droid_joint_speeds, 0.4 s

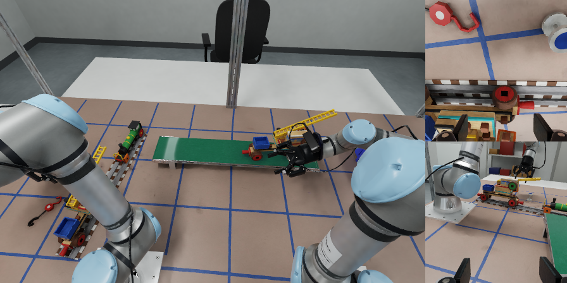R joints 70 -82 114 -62 -37 200, 404 -147 221, -21 93 -31, 97 25 8, 72. L joints -27 -110 -93 -100 84 -16, 350 687 139, -16 -54 -82, 98 -18 -7, 72. Camera -110 57 897, 67 3 -74, 6 -100 1

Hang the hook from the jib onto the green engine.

[0.00, 0.00, 0.00, 0.00, 0.00, 0.00, 0.18, 0.84, 0.11, -0.67, 0.78, -0.67, -0.85, 0.18]
